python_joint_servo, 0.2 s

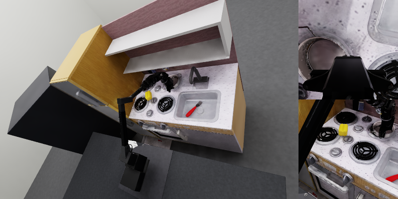R joints -4 51 -25 5 55 71, 473 -27 31, 14 3 -99, -97 -21 -15, 7. Camera -1 -503 731, 38 61 -69, 30 -79 -54
arm.servo_j([-0.075, 0.889, -0.442, 0.089, 0.962, 1.240])
arm.gripper.move(0.007)

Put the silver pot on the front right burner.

arm.servo_j([-0.075, 0.895, -0.448, 0.094, 0.955, 1.237])
arm.gripper.move(0.000)
